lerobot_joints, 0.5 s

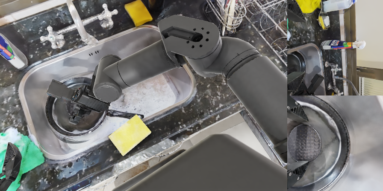R joints -86 -4 115 -76 -113 26 -26, 478 161 49, 34 39 -85, 75 -66 -1, 92. L joints 33 18 52 -157 45 55 -23, 371 337 314, 92 -25 -29, -26 -97 1, 108. Camera 146 24 821, 31 -15 -94, -45 -89 0
{"right_j1.pos": -85.7, "right_j2.pos": -3.9, "right_j3.pos": 114.7, "right_j4.pos": -76.3, "right_j5.pos": -113.0, "right_j6.pos": 25.7, "right_j7.pos": -26.4, "right_grip.pos": 85, "left_j1.pos": 33.0, "left_j2.pos": 17.5, "left_j3.pos": 52.2, "left_j4.pos": -157.0, "left_j5.pos": 44.7, "left_j6.pos": 55.1, "left_j7.pos": -23.4, "left_grip.pos": 100}

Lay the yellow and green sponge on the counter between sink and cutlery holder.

{"right_j1.pos": -84.4, "right_j2.pos": -5.4, "right_j3.pos": 109.5, "right_j4.pos": -77.8, "right_j5.pos": -111.4, "right_j6.pos": 29.7, "right_j7.pos": -29.4, "right_grip.pos": 97, "left_j1.pos": 33.0, "left_j2.pos": 17.5, "left_j3.pos": 52.2, "left_j4.pos": -157.0, "left_j5.pos": 44.7, "left_j6.pos": 55.1, "left_j7.pos": -23.4, "left_grip.pos": 100}
